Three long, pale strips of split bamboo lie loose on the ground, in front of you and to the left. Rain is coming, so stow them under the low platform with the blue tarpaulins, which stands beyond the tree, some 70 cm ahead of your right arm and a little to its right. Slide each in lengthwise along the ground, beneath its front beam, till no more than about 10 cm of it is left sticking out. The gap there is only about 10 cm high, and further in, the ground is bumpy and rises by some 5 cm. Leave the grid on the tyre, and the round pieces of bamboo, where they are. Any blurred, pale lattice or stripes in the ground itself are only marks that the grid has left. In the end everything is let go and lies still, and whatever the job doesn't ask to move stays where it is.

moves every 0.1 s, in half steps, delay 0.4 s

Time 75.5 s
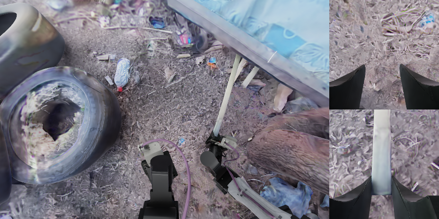C578 R560663255534534588593501464027 L489635219484592537593502537053

R501526580494486498490 L453464454
R503528582494486498490 L453462454502500501500
R502526584496486499490 L453462454
R499526581496486499490 L454462457502500501500
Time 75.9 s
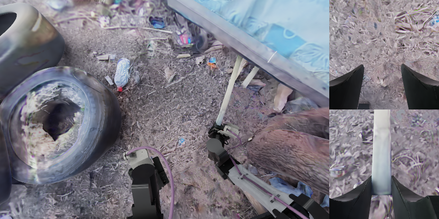C578 R565664268536532588593500462027 L480630214482592536592502540057

R501528582496486499490 L471470470
R499526585496486499490 L489474483506504500500
R499528581496486499490 L500478489506506500500
R503528582496486499490 L500480489506504500500
